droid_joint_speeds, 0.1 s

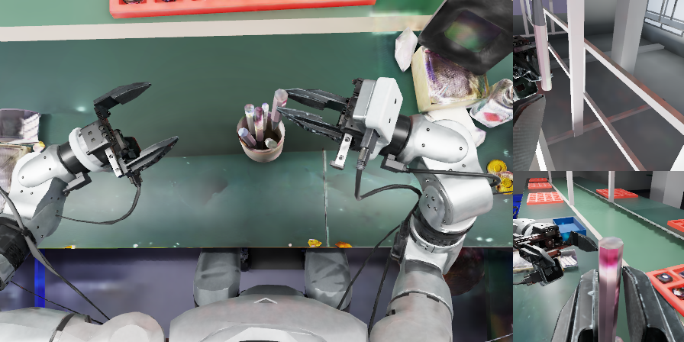R joints -37 -23 -17 -34 38 63 52, 280 -28 292, 33 95 1, 95 -33 -1, 13. L joints -67 94 -101 -5 81 43 52, 291 143 222, 47 -88 4, 88 47 -7, 82. Camera 156 -9 701, 12 4 -99, -1 -100 -4

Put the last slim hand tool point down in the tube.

[0.19, 0.06, 0.17, 0.13, -0.19, -0.38, 0.11, 1.00, 0.00, 0.00, 0.00, 0.00, 0.00, 0.00, 0.00, 0.00]
